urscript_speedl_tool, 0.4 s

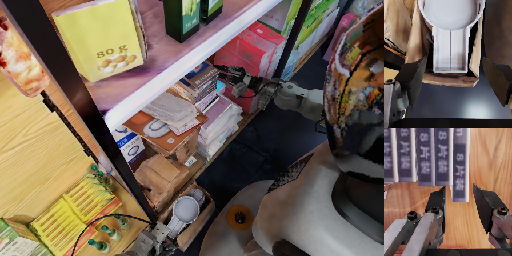R 93 722 722, -89 -2 45, 3 -100 2, 29. L -81 938 147, 32 83 46, 82 0 -57, 62. Camera 1118, 0 85 53, 100 0 0

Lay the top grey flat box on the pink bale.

speedl(in_tool([-0.003, -0.004, -0.002, 0.01, 0.00, 0.00]), a=5) # right
rq_move(255) # right
speedl(in_tool([0.000, 0.000, 0.000, 0.00, 0.00, 0.00]), a=5) # left
rq_move(84) # left
